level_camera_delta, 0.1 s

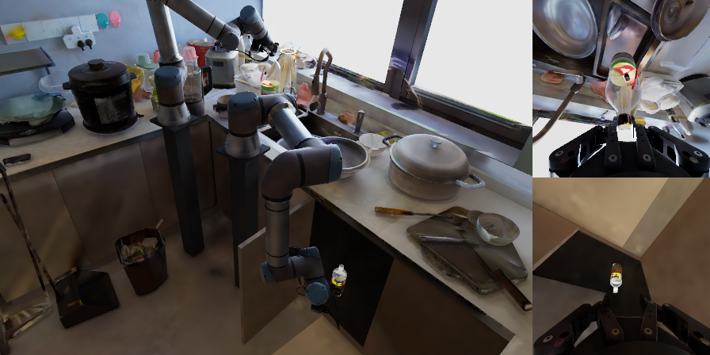R 272 1251 937, 27 70 66, -93 0 37, 62. L 37 568 1828, 35 71 61, -87 0 50, 27. Camera 897, 1 60 80, 100 -2 0

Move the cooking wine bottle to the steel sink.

R500500500500500500501 L522583502502484499485
